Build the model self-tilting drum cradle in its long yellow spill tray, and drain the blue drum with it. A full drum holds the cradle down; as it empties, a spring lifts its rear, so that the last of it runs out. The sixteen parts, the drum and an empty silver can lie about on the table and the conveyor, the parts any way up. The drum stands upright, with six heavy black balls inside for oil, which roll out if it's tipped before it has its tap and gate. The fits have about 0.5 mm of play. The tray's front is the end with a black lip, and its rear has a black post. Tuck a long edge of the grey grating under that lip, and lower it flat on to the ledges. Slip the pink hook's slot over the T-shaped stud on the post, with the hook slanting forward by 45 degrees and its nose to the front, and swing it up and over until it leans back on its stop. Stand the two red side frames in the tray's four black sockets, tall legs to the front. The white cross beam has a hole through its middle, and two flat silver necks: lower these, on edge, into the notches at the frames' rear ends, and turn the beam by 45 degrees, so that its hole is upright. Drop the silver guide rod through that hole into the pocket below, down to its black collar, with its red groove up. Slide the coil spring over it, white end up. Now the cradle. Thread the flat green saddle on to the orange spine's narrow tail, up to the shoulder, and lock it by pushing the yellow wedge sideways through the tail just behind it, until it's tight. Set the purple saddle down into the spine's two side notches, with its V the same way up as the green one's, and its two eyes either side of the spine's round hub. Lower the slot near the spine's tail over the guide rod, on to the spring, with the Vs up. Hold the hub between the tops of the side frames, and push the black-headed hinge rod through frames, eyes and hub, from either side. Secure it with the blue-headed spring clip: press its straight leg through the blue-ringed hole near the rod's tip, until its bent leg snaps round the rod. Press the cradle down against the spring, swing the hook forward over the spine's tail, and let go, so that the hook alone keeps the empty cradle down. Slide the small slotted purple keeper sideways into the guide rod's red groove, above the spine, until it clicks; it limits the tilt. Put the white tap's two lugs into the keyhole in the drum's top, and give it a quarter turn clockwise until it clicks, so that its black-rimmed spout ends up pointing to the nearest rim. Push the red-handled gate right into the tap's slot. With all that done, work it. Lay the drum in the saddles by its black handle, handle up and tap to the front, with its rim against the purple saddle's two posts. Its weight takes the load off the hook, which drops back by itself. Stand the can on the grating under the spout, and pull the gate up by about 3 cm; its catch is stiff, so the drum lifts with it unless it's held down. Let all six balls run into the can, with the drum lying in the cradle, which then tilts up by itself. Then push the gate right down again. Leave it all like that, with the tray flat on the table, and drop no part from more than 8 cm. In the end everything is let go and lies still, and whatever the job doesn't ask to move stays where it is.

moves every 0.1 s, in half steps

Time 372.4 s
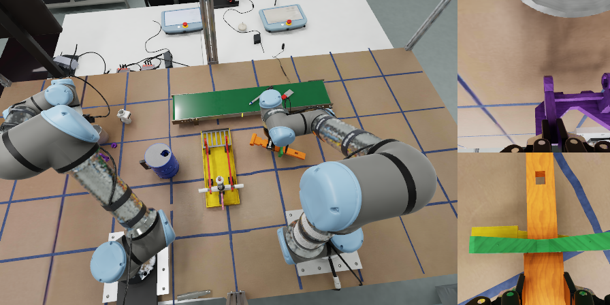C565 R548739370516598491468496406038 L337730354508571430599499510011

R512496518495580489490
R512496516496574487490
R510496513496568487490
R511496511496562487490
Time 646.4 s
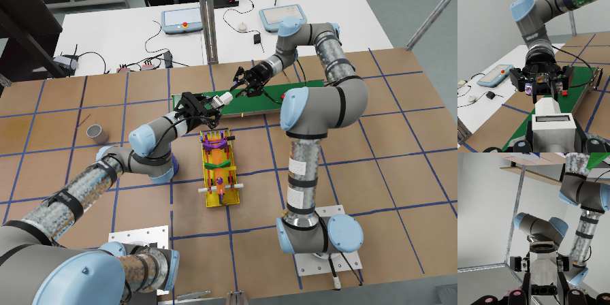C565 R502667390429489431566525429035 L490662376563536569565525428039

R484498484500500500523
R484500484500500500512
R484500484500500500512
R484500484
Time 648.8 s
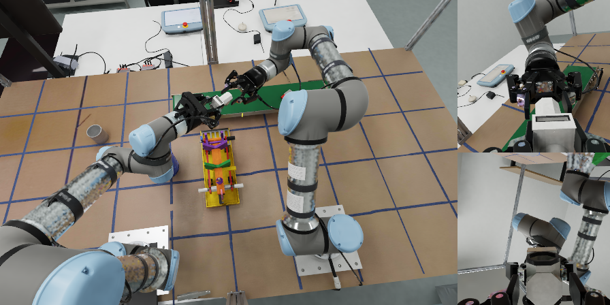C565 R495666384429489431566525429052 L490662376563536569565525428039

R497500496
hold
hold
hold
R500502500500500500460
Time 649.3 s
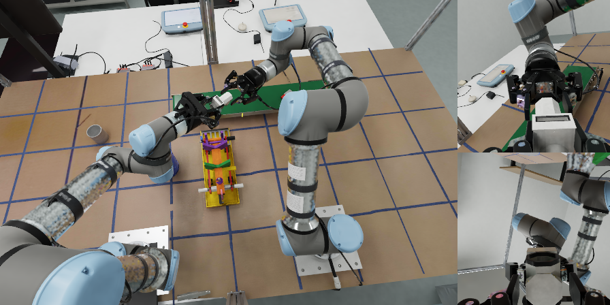C565 R495666383429489431566525429052 L490662376563536569565525428039

R500502500500500500460
R500502500500500500460
hold
R500500500500500500462
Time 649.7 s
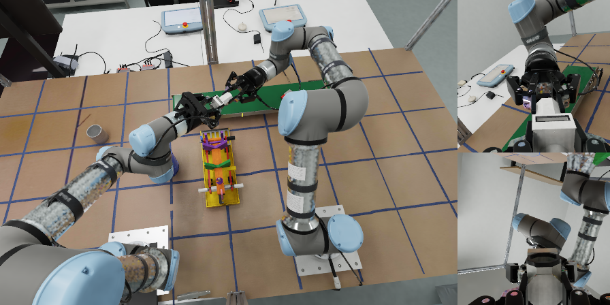C565 R495666383429489431566525429033 L490662376563536569565525428039

R500500500500500500468
R500500500500500500468
R500500500500500500468
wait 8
L500500500500500502517
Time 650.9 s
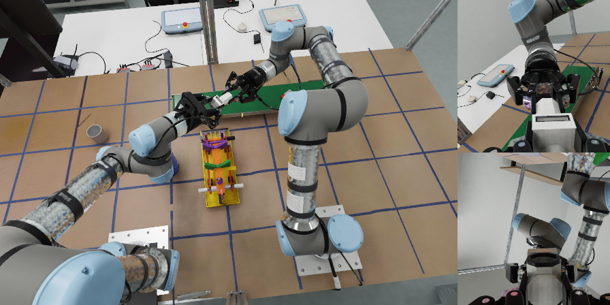C565 R495667383429489431566525429033 L490662376563536569565525428039

L500500500500500500517
L500500500500500500517
L500500500500500500517
L500500500500500500516
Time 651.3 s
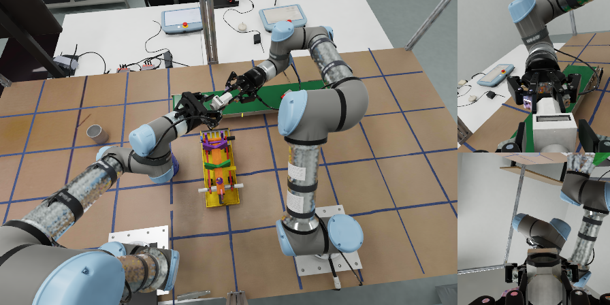C565 R495667383429489431566525429033 L490662376563536569565525428055

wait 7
L497498494
L491494489
L488492484
L484494482
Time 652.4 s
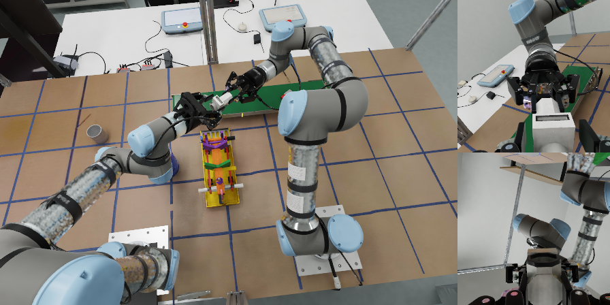C565 R495666383429489431566525429033 L489661375563536569565525428056

L484494484
L484494484
L486494486
L486496486
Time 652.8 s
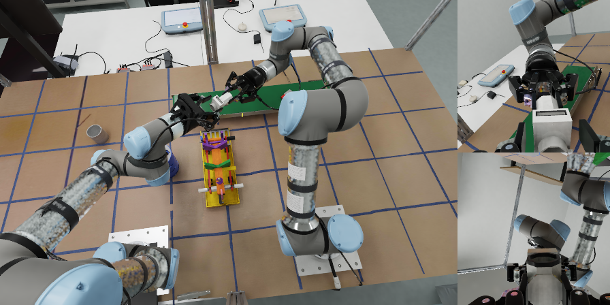C565 R495666383429489431566525429033 L488660373563536569565525428056

L488496486
L489498489
L489498489
L491498491
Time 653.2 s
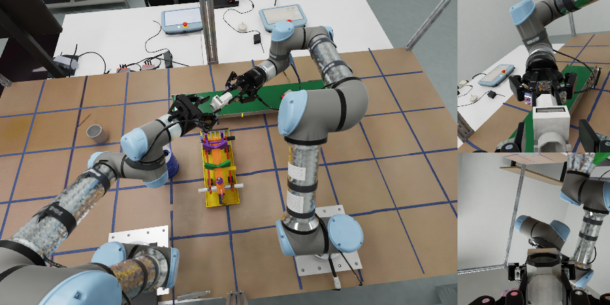C565 R495666383429489431566525429033 L486659372563536569565525428056

L491498491
L493498493
L493500493
L493500493
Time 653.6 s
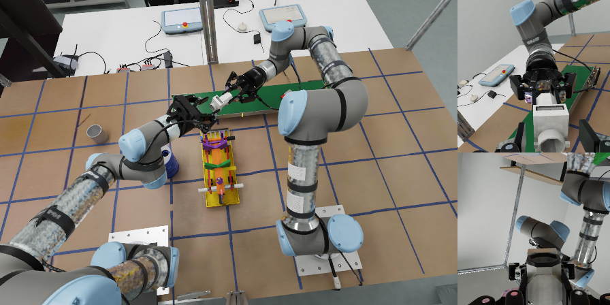C565 R495666383429489431566525429033 L485659371563536569565525428056

L493500493
L493500493
L493500493
L493500493
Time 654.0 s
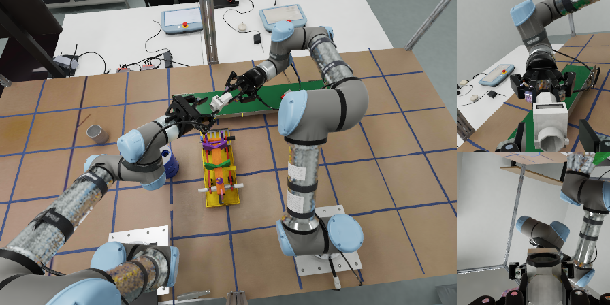C565 R495666383429489431566525429033 L485658370563536569565525428056

L495500493
L495500493
L495500493
L495500495
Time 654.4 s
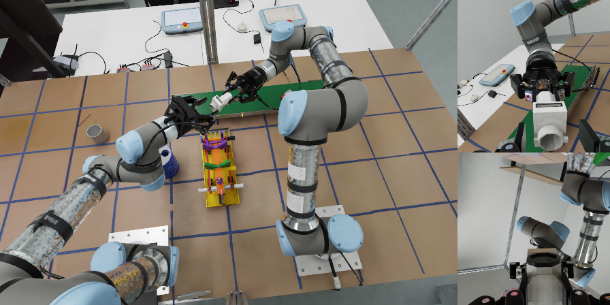C565 R495666383429489431566525429033 L484658369563536569565525428056

L496500498
L496502498
hold
hold
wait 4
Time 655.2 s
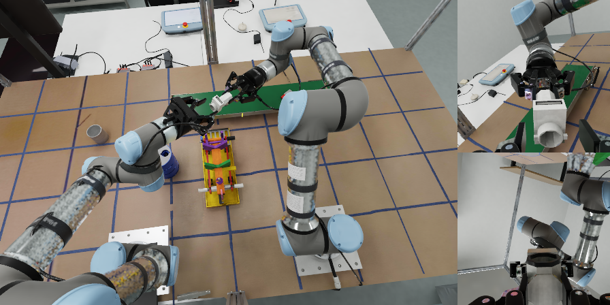C565 R495666383429489431566525429033 L484658369563536569565525428056

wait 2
L487500506495494495500
L451500522480482481500
L402502542462464463500
L354502556444446445500
L323502561434434431500
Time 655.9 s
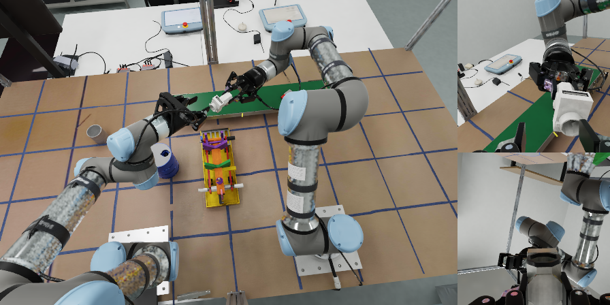C565 R495666383429489431566525429033 L474658373559538572576507435056

L318502554434432429500
L348502539447442439500
L394500525463460457500
L436500514479476473500
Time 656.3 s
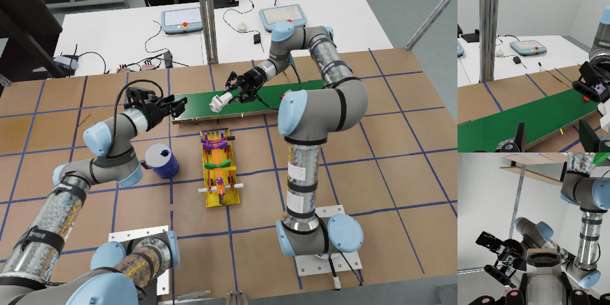C565 R495666383429489431566525429033 L456659378551541576586475456056

L467500506488486486500
L483500504495494493500
L492500501
L496500501
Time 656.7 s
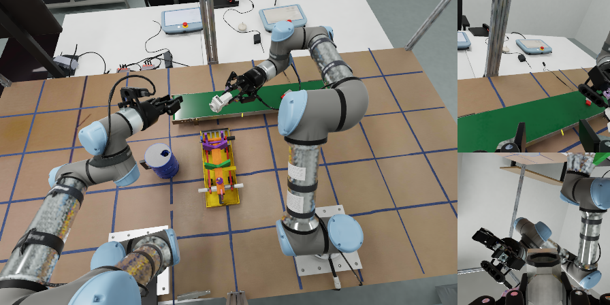C565 R495666383429489431566525429033 L452659379549542576587468462056

hold
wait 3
L500502500498500500500
L494510503494498497500
L485524508487496494500
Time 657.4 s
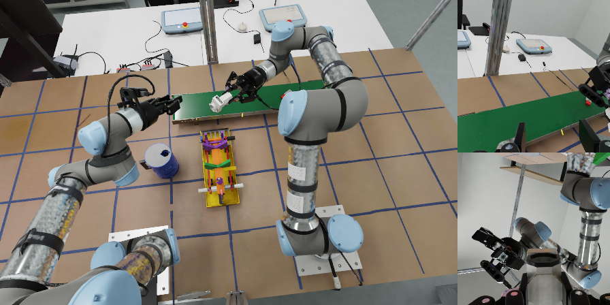C565 R495666383429489431566525429033 L452659379549542576587467462056

L472538513477492491500
L460554517467488486500
L447570520458484481500
L437584518448480477500
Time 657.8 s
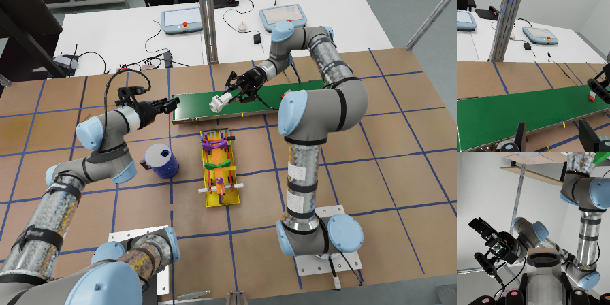C565 R495666383429489431566525429033 L448664381549547573586460469056

L428596515439476472500
L422606510432474467500
L417612502426470463500
L414614491421468458500
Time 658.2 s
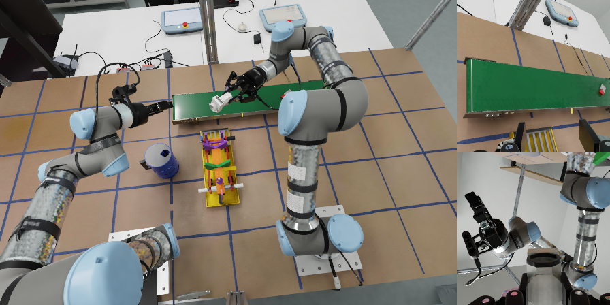C565 R495666383429489431566525429033 L438678383548561563581442494056

L414614479417464455500
L415610467413462453500
L419604456410460448500
L424594446408458446500
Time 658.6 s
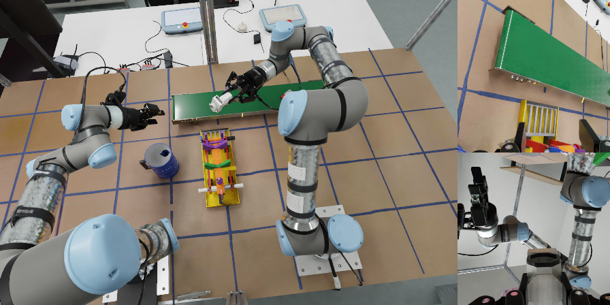C565 R495666383429489431566525429033 L428692379553571546567432528056

L429582437408456444500
L436566430408456442500
L445550427409456440500
L451534425411456440500
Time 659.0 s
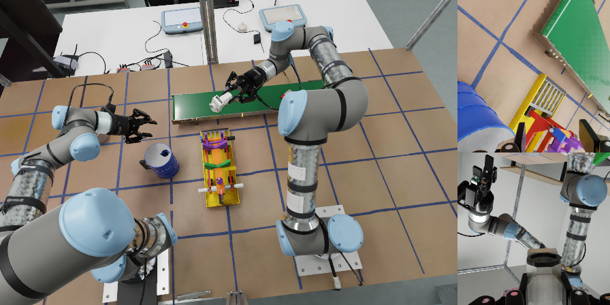C565 R495666383429489431566525429033 L420701371563572529542437565056

L457520426413458441500
L463506429417458441500
L468492432421460442500
L473480438426464444500
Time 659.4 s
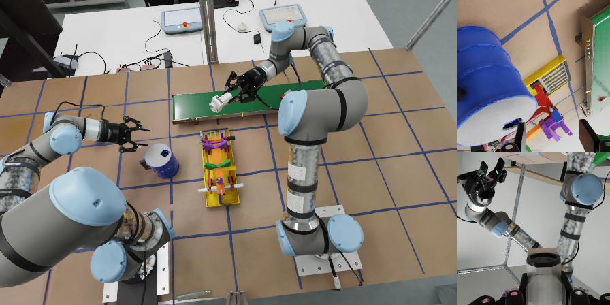C565 R495666383429489431566525429033 L416702362576562517515457589056

L477472445432466447500
L478466453438470450500
L479462459443472455500
L482462468451476460500
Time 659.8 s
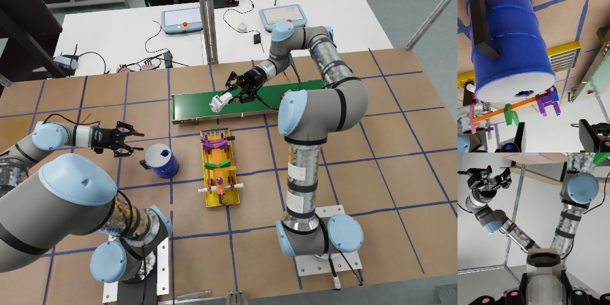C565 R495666383429489431566525429033 L413699356586549512496482598056

L483464474458480465500
L486470480467484472500
L490476487476488479500
L493484493485492488500
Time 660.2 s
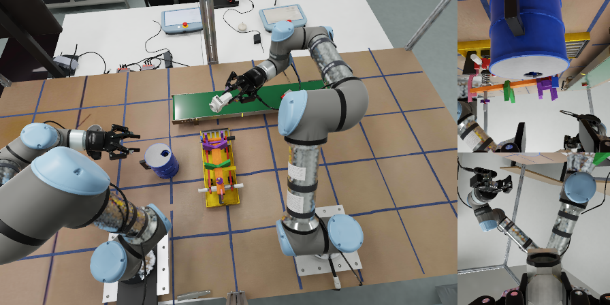C565 R495666383429489431566525429033 L412695353591540512488497599056

L495490495493496493500
L496496498
hold
hold
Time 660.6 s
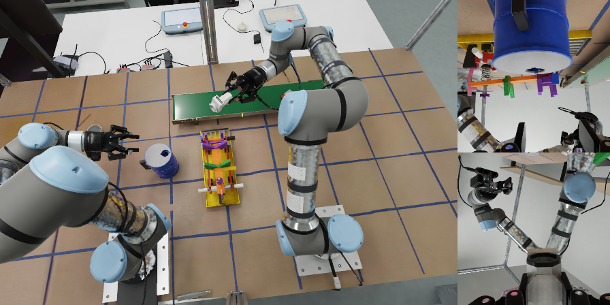C565 R495666383429489431566525429033 L411694353592538512487500599056

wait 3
R497502492502496498490
R487508472507486495490
R473518442515472492490
R457532408526454485490
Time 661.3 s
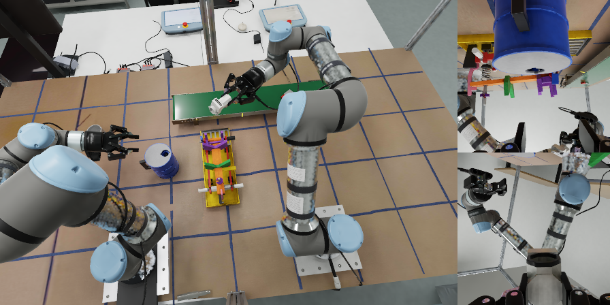C565 R493667380432492427570525433033 L411694353592538513487500599056

R445548378539440479490
R435564361552426472490
R429578356565420466490
R426590364576416459490
